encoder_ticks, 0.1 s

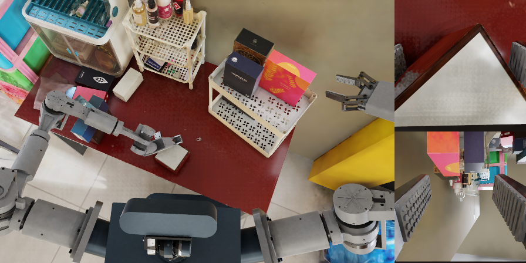R joints -29 -21 8 -113 10 -44 -100, 403 -430 514, 49 75 -44, -84 55 0, 54. L joints 20 85 8 -93 144 -58 38, 355 83 32, 35 -24 -91, 30 -89 35, 81. Camera -40 -48 1334, 33 1 -94, 4 -100 0
1722,1811,2135,765,2159,1548,911,54,2273,3011,2142,987,3686,1385,2486,81

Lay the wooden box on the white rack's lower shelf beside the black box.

1722,1811,2135,765,2159,1548,911,56,2281,3023,2140,969,3702,1362,2470,81
